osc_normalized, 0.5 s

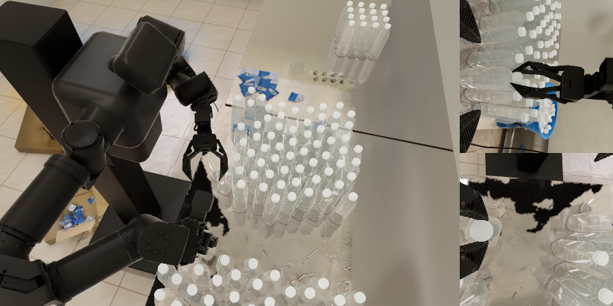R 279 -255 223, 0 37 -93, 100 -4 -1, 29. L 239 -106 270, 28 -90 -34, -96 -29 0, 86. Camera 431 -526 1148, -14 53 -84, 97 26 0

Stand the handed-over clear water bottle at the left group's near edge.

[-0.141, 0.470, 0.306, -0.002, -0.002, 0.256, 1.00, 0.000, 0.000, 0.000, 0.000, 0.000, 0.000, -0.81]
